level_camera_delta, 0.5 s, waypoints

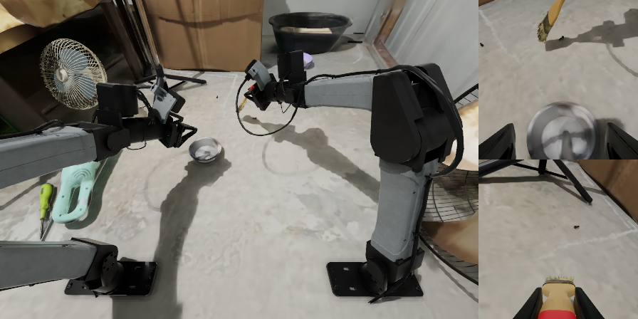R 30 370 608, -65 41 64, 56 -32 77, 23. L -159 368 440, 57 46 68, 73 9 -68, 62. Camera 545, -1 77 64, 100 1 0

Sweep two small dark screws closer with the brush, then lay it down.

R466493553506533532477 L435506473476467506501
